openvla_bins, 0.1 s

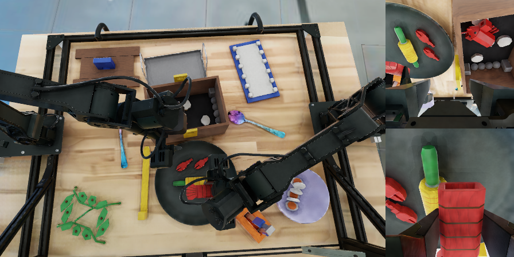R 40 177 658, -44 26 86, 5 96 -26, 35. L -40 18 618, 54 24 81, 0 -96 28, 63. Camera 748, 0 -27 -96

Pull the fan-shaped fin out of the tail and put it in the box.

128 128 128 128 128 128 0 130 150 126 129 132 125 192
